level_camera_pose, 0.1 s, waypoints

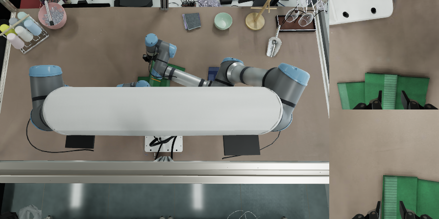R -95 1468 641, -1 100 -4, 99 0 -15, 41. L -125 1466 427, 3 98 20, -99 0 15, 41. Camera 1530, -1 98 20, 100 1 0
R476867410499600496599500485041 L469867357503598520401500515041

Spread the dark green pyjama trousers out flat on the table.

R476875414500600496599499483042 L466875360503598520401499517042
